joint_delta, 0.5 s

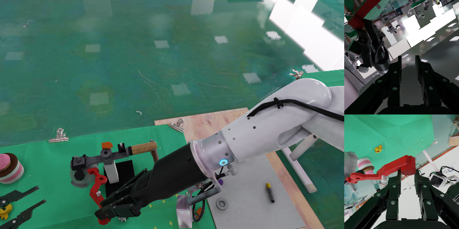R joints 104 -51 -101 65 -31 -59 -148, 379 27 290, -4 81 -59, -82 31 49, 21. L joints -64 22 96 -68 -26 70 -93, 392 131 373, 50 -86 -9, 79 41 45, 22. Camera 220 -48 763, 63 -19 -75, -20 -98 7

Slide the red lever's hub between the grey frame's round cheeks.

R559496468604372591456487 L500500500500500500500501
